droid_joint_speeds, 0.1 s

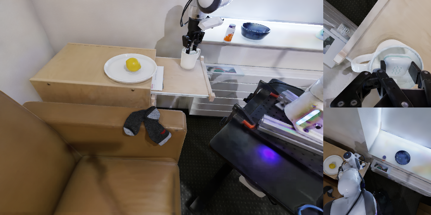R joints -22 32 15 -119 -16 148 11, 576 -61 24, -2 0 -100, 12 99 -1, 46. Camera 107 628 417, 48 -50 -72, -68 -73 5

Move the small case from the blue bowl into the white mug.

[0.02, 0.07, -0.03, 0.03, -0.03, 0.05, 0.02, 0.93]
